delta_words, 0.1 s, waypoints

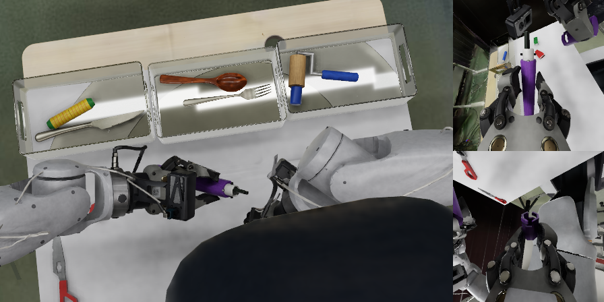R 44 893 -22, -44 79 -44, 82 16 -54, 28. L -25 906 85, 90 41 11, -2 31 -95, 29. Camera 1117, 0 99 16, 100 0 0

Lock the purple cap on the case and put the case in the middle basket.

R right 1 up 31 away 11 tipaway 2 ccw 12 tipleft 13 close 28 L right 13 up 5 away 4 tipaway 7 cw 16 close 29
